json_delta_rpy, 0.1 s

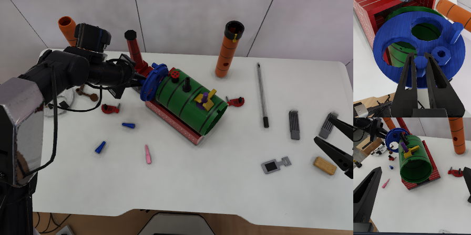R 315 -301 280, 70 71 -10, 62 -67 -41, 97. L 492 123 171, 31 -62 -72, 62 -44 65, 14. Camera 146 11 729, 39 1 -92, 4 -100 0

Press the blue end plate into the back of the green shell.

{"left": {"position": {"x": 6.1, "y": -5.1, "z": -3.7}, "rotation": {"roll": -0.8, "pitch": -0.3, "yaw": -1.1}, "grip": 0.00}}
